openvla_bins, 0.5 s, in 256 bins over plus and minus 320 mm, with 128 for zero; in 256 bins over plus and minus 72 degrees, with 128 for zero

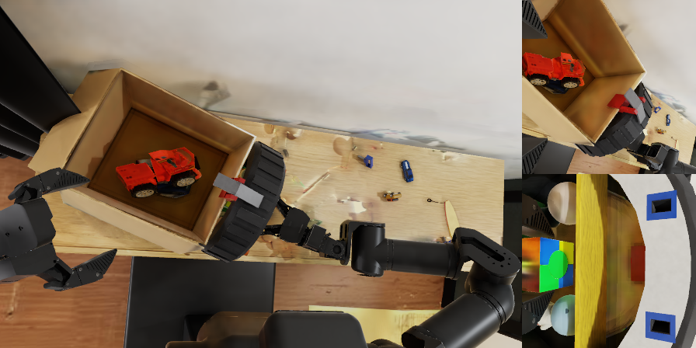R -54 65 897, -91 -42 8, 42 -89 18, 64. L -244 63 577, 36 -16 92, 35 94 3, 108. Camera 1019, 28 -7 -96

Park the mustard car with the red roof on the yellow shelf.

141 134 132 128 128 128 151 128 128 128 128 128 128 254
